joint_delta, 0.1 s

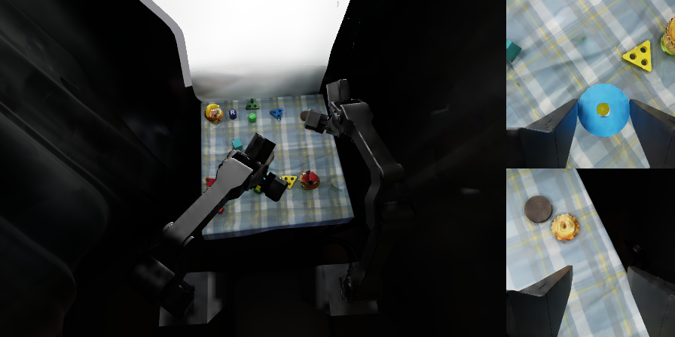R joints 4 118 99 -49 11 25, 483 -246 110, 37 -16 -91, -38 -92 0, 47. L joints -36 100 77 -43 0 0, 332 4 122, 33 -25 -91, -60 -80 0, 40. Camera 51 33 875, 38 -1 -93, -5 -100 -1

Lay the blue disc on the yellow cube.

R500500500500500500501 L499504477528498499495
